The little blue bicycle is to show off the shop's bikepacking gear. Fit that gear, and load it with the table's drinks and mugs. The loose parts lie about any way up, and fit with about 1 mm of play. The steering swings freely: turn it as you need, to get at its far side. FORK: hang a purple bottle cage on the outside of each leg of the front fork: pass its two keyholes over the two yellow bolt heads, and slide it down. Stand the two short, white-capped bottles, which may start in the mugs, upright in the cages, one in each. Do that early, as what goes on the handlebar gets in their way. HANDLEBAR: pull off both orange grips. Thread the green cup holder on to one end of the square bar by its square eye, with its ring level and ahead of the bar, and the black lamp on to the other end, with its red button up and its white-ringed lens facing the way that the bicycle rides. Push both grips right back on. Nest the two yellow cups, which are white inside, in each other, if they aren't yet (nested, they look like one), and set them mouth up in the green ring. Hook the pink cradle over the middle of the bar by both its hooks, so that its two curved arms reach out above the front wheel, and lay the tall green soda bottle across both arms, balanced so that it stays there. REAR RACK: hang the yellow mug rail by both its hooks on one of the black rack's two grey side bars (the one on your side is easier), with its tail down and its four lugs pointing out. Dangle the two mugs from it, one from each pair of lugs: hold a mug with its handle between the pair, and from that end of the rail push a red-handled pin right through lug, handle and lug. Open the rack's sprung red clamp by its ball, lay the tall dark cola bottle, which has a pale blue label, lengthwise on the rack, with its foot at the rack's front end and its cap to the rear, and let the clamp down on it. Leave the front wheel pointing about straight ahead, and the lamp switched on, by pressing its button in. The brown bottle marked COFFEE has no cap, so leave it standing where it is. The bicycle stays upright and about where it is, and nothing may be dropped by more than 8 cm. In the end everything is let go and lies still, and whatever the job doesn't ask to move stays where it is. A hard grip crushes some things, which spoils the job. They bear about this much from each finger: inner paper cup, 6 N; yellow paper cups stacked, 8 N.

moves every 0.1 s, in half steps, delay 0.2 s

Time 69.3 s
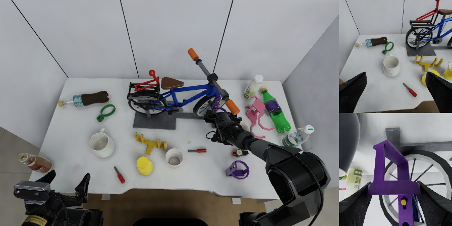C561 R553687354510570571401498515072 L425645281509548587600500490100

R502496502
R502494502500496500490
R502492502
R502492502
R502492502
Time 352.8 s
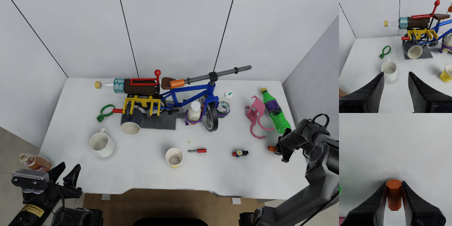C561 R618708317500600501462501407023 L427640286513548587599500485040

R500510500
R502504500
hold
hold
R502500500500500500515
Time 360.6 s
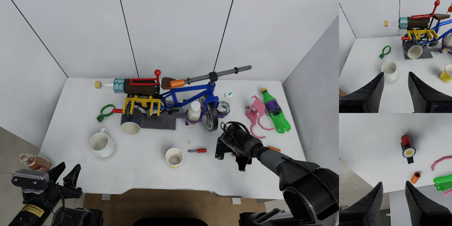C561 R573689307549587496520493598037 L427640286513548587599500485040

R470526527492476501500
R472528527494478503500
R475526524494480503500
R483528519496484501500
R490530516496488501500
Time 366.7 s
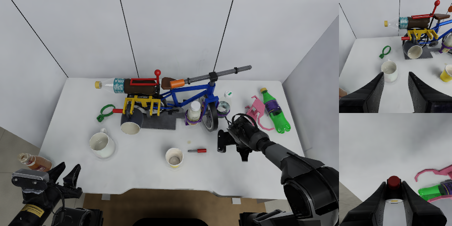C561 R574687317533594506517488598025 L427640286513548587599500485040

R493424531530524536490
R496424539532524535490
R497422545532522535490
R500422553534522533490
R501420559536522533490
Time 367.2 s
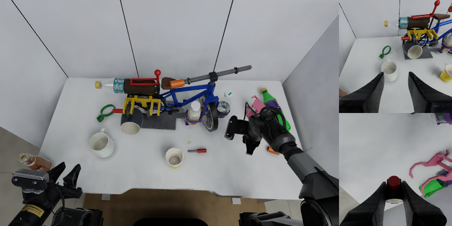C561 R575675321515597516537479590025 L427640286513548587599500485040

R506420566538524533490
R509418569539524532490
R512418575539524530490
R514416579539524530490
R517418582537524531490
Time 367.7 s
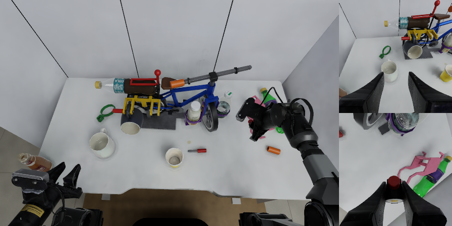C561 R579662333498593536561472575025 L427640286513548587599500485040

R518424586535524531490
R518428588535524531490
R520428590536526533490
R520430590534524533490
R518430588534524533490
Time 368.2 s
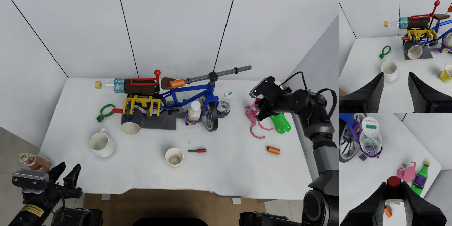C561 R583651347490584554577473558025 L427640286513548587599500485040

R510444565526516524490
R510444565526516524490
R511440573527518528490
R509446559524516525490
R505444560524516525490
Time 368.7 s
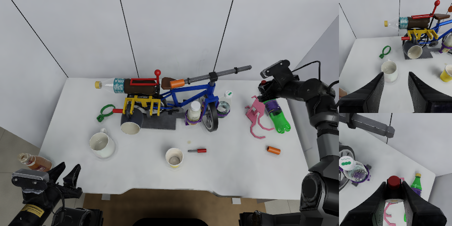C561 R587643363483571568589482541025 L427640286513548587599500485040

R504442564526516526490
R500440565527514528490
R497442559524514527490
R491448548522510523490
R488452540519508519490
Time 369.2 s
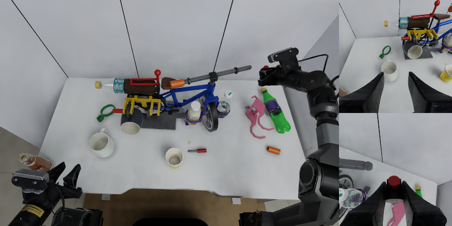C561 R588637374479559578595494530025 L427640286513548587599500485040

R480456529517506516490
R475458524516506512490
R472462515513504508490
R471466509511502504490
R474472504509500505490
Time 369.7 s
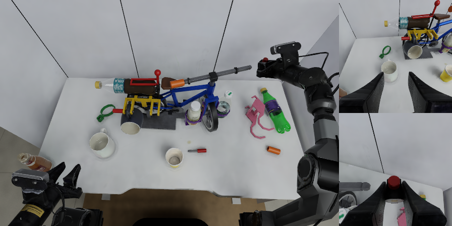C561 R586634379478552582597501525025 L427640286513548587599500485040

R476474500509500503490
R477474497508500501490
R475470496508500501490
R479466495508500501490
R485466496508500501490
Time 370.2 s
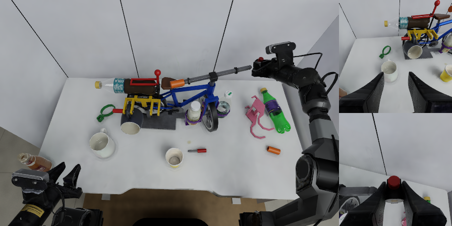C561 R583635379477552582597503525025 L427640286513548587599500485040

R491468497508500499490
R494468499508500499490
R494468499510500498490
R492468499510500498490
R494472499508500499490
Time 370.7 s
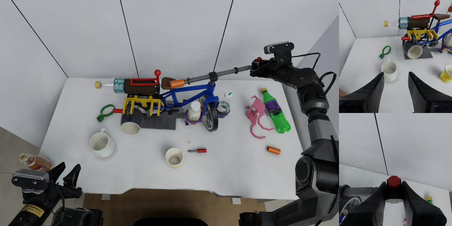C561 R582634379478552583597503524025 L427640286513548587599500485040

R496482499
R498490500
R500494502
R500496502
R500496502
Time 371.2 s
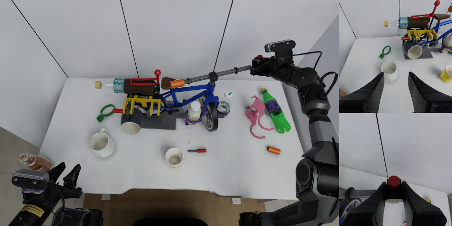C561 R581631379478550584597502524025 L427640286513548587599500485040

R500496502
hold
hold
hold
hold
hold
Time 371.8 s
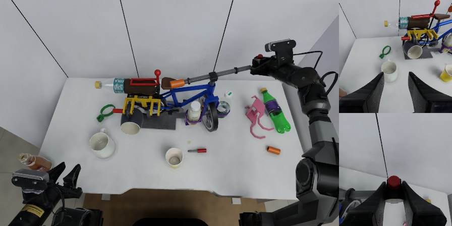C561 R581630379478549584597502524025 L427640286513548587599500485040

hold
R496500499
R491500497
R488500498
R485500496
R491502495
R497506494
R501508496
R501510496
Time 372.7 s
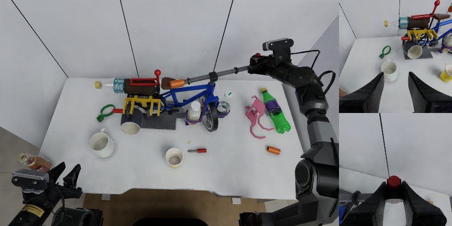C561 R578629379477548585597502525025 L427640286513548587599500485040

R501510496
R501510496
R497508494
R491506495
R487502496
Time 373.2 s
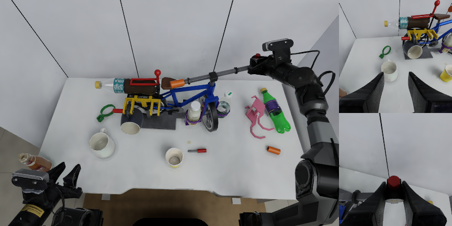C561 R578630379478548585597502525025 L427640286513548587599500485040

R487502496
R485502496
R487502496
R485502496
R483502495
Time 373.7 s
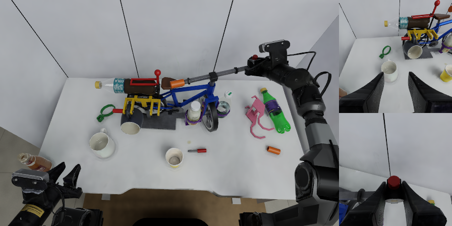C561 R575630378478549584597502525025 L427640286513548587599500485040

R485502496
R487502496
R487502496
R487502496
R485502496
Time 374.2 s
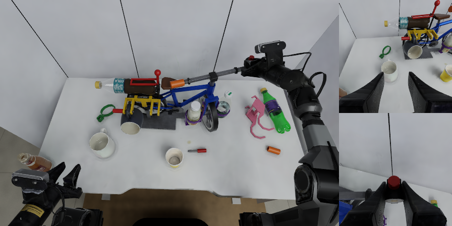C561 R572630377478549584597502525025 L427640286513548587599500485040

R485502496
R485502496
R485502496
R485502496
R487502496
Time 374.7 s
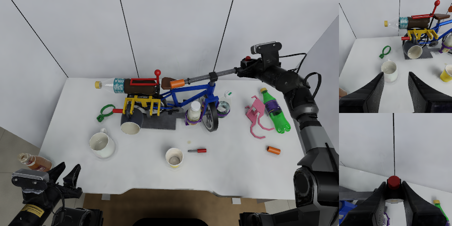C561 R569630376478549584597502525025 L427640286513548587599500485040

R487502496
R485502496
R485502496
R485502496
R485502496
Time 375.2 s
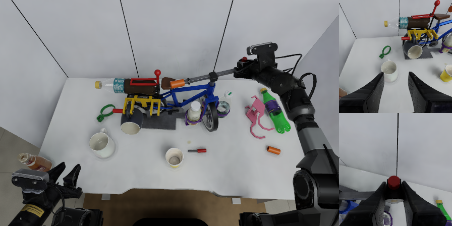C561 R566630375478549584597502525025 L427640286513548587599500485040

R487502496
R491502497
R498502498
hold
hold
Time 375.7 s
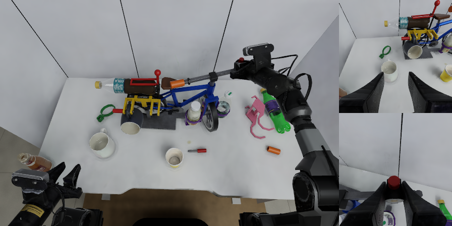C561 R563630375478549584597502524025 L427640286513548587599500485040

R498502500500500500515
R498502500500500500515
R500502500500500500510
hold
hold
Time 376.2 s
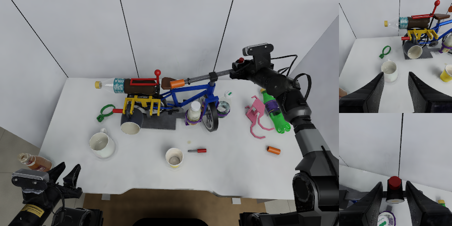C561 R563630375478549585597502524038 L427640286513548587599500485040

hold
R506490485
R510484472
R509480466
R509486468
R510492472
R508496476
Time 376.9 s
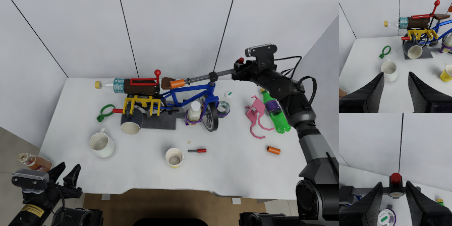C561 R564626370478547585597501524038 L427640286513548587599500485040

R507498481
R507498481
R507498483
R507498483
R506500485
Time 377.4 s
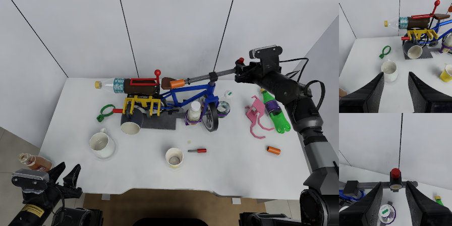C561 R565624366478547585597501524038 L427640286513548587599500485040

R504502489
R503504495
R504506497
R504506497
R504506497
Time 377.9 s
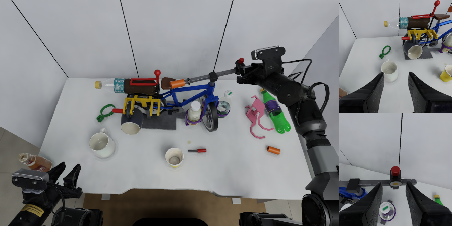C561 R565623365478547585597502524038 L427640286513548587599500485040

R502504498
hold
hold
hold
hold
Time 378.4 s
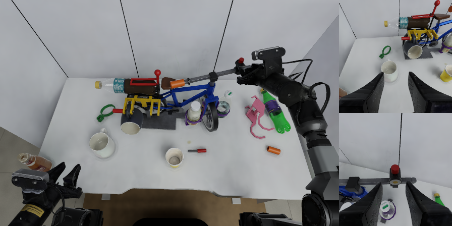C561 R565624364478549585597502524038 L427640286513548587599500485040

R505502495497504505500
R510504488493510509500
R526508474490518514500
R540512459486526516500
R555518451482532515500
R562524446480536515500
R545518463485526510500
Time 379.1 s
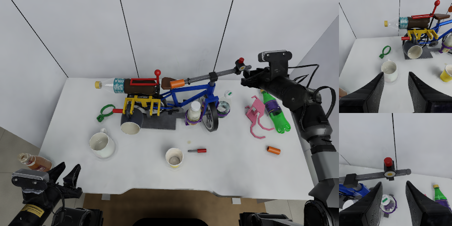C561 R570625360483552584599509514038 L427640286513548587599500485040

R543524465484526513500
R547530464482530515500
R553538461481536519500
R553542463479538522500
R551546466479538522500
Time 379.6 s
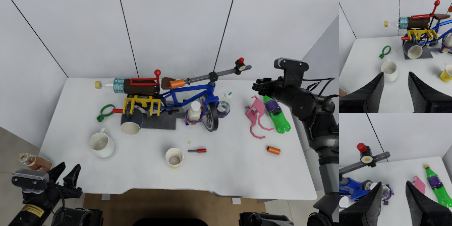C561 R582631350497562578597520489038 L427640286513548587599500485040

R550546468481538521500
R548548472481538521500
R549550474481540521500
R547552474481540521500
R545560477479540520500
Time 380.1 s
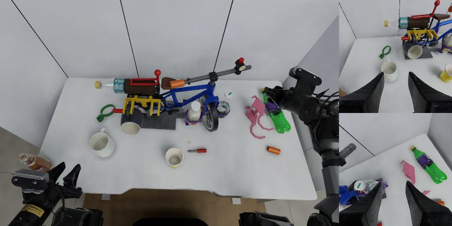C561 R592639344507572569587530460038 L427640286513548587599500485040

R545566479479540520500
R543568479479540520500
R543568477479540522500
R541568477479540522500
R539570476479540520500
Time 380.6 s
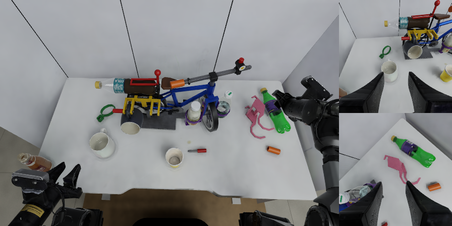C561 R602649339514581556567534434038 L427640286513548587599500485040

R537570476479540520500
R534570474479542520500
R534570472479542520500
R530570471479542520500
R530568469479540520500
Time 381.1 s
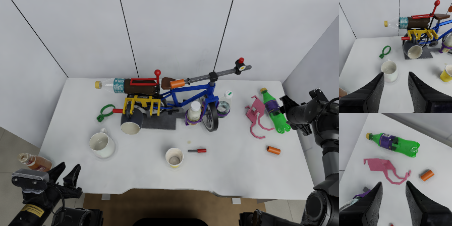C561 R609661334516590541541532415038 L427640286513548587599500485040

R525568468478540518500
R523568466478542518500
R521568466478542518500
R519568465478542518500
R516566463478542518500
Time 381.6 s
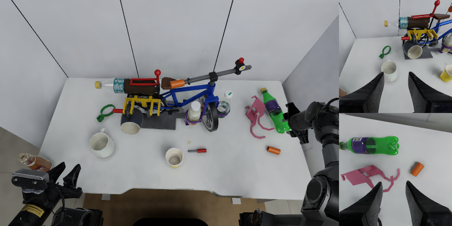C561 R614671329515595527515525404038 L427640286513548587599500485040

R512566462478542518500
R510566462478542518500
R506568461478542518500
R502566463480538517500
R497558468482532515500
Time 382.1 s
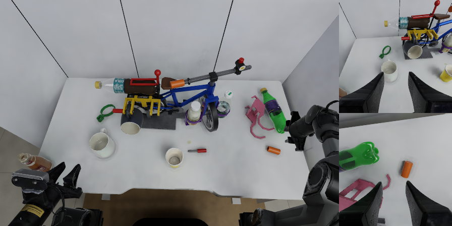C561 R618684322509599511482513403038 L427640286513548587599500485040

R494548475486526512500
R493542483489518510500
R492538487493512507500
R495536493495508505500
R495532495497506505500
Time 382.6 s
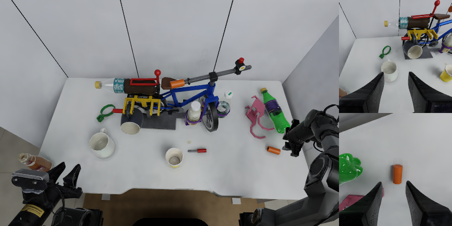C561 R619692318504600502467503406038 L427640286513548587599500485040

R495530497497506505500
R495530497497506505500
R495530497496506503500
R495524495496504503500
R495518497
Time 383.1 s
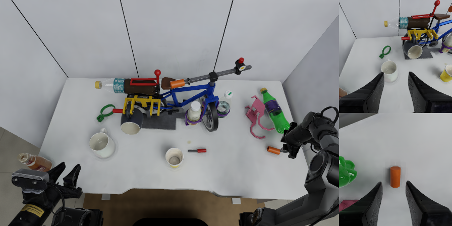C561 R619695318503600501465502406038 L427640286513548587599500485040

R495514497
R495514497
R495512497
R495512497
R495510497
R496506499
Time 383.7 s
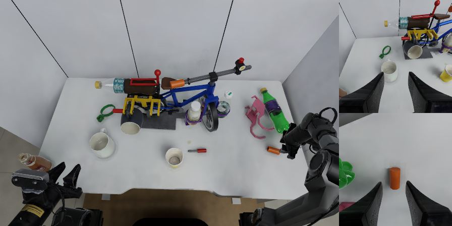C561 R618697317503600500465501406038 L427640286513548587599500485040

R498504500
hold
hold
hold
hold
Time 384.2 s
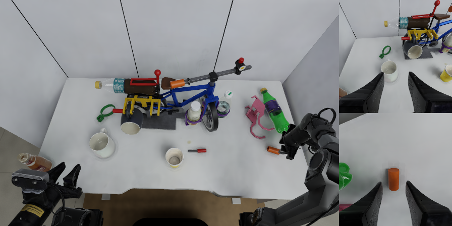C561 R618698317502600500464500407038 L427640286513548587599500485040

R500516500
R500530500
R502540500
R502538500
R502532502500502498500
R502520502
R502516502
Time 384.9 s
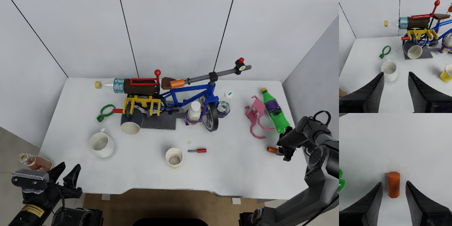C561 R618704317502600499464500407038 L427640286513548587599500485040

R502516500
R502518498
R502518498
R502518500
R504514499
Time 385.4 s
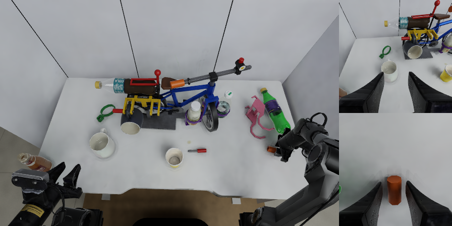C561 R618708317502600500462501408038 L427640286513548587599500485040

R504508497
R502504498
hold
hold
hold
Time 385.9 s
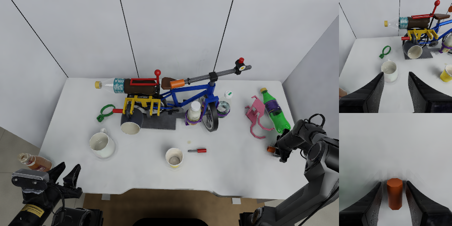C561 R618710317502600500462501408038 L427640286513548587599500485040

hold
R502500498500498500472
R502500500500500500472
R500500500500500500485
R500500500500500500487
R500500500500500500487
R500500500500500500487
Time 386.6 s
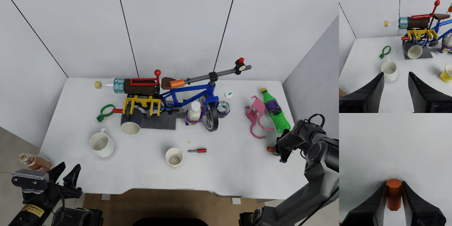C561 R618710317502600500462500408024 L427640286513548587599500485040

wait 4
R500480500
R500460500
R498438500
R495418505502498500490
R480402513505490503490
R465392522507482507490
R453386536512474510490
R447384549518468511490
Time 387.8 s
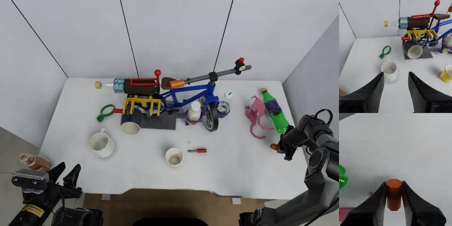C561 R616696318502600499466500406024 L427640286513548587599500485040

R454386568526466508490
R460388583529466506490
R470392594535470503490
R473394599536470500490
R476398603538472500490
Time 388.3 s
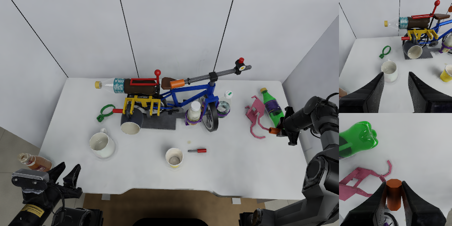C561 R609676332496599515487514402024 L427640286513548587599500485040

R476404605538472500490
R474410605538474500490
R472412606540474498490
R470412606540476498490
R470410608542476497490
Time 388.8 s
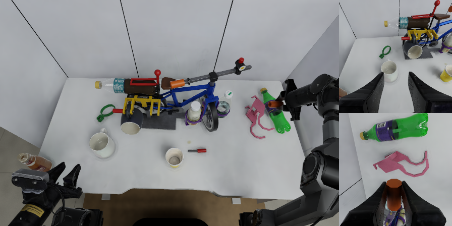C561 R606660351493593536503537407024 L427640286513548587599500485040

R469410610546478499490
R466410609548480498490
R463424589540486500490
R464440566533490501490
R465452548524494500490
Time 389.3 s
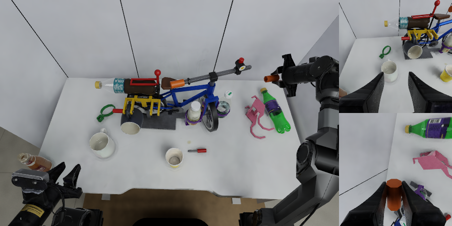C561 R600644374487579560516562423024 L427640286513548587599500485040

R472458539522494501490
R473466524516496499490
R474472512512498500490
R475476506510498500490
R476478502508500501490
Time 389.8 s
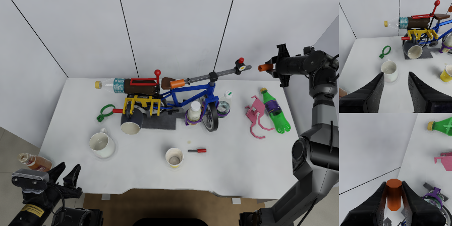C561 R595641380485573567518568429024 L427640286513548587599500485040

R478474499508500501490
R477470497508500501490
R481470497508500501490
R488472498508500499490
R494472499508500499490
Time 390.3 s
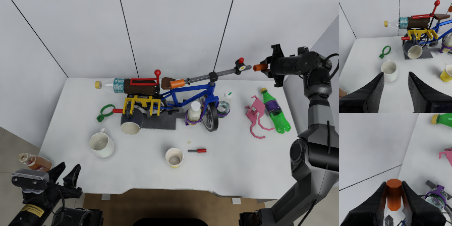C561 R591641380483572567518569430024 L427640286513548587599500485040

R496474499508500499490
R498474498508500499490
R498474498508500499490
R496472499508500499490
R498476500506500499490
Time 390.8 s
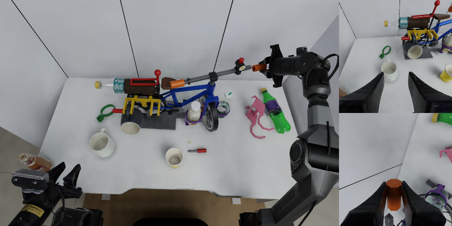C561 R590641380484572568518569430024 L427640286513548587599500485040

R498486500
R498492502
R498494502
R498494502
R500496500
hold
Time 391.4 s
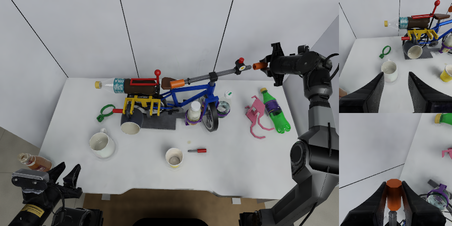C561 R590638380484571569518571432024 L427640286513548587599500485040

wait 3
R496500499
R491500497
R487500496
R485504496
R489508496
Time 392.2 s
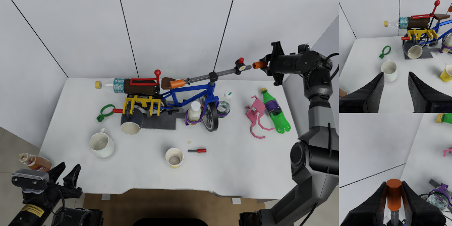C561 R589637380484570570518572433024 L427640286513548587599500485040

R495510497
R499512496
R500512498
R500512498
R500512498
R495510497
R491506495
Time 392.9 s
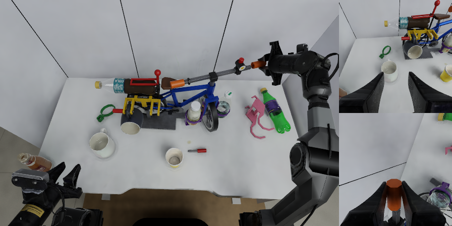C561 R587637379484570570518572433024 L427640286513548587599500485040

R487502496
R485500496
R485500496
R485500496
R485500496
